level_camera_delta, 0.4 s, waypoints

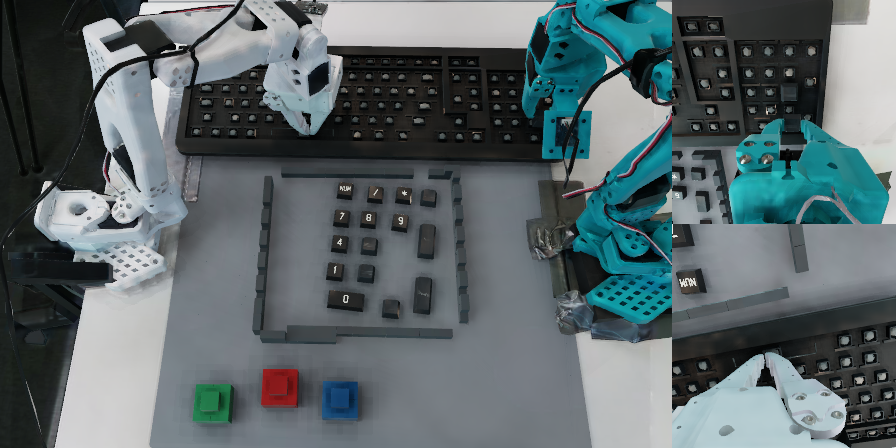R -52 558 381, 0 100 0, -97 0 23, 0. L 204 535 380, 3 100 -1, 100 -3 -4, 15. Camera 582, -1 91 42, 100 1 0

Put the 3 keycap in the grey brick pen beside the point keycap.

L397488391504508505485
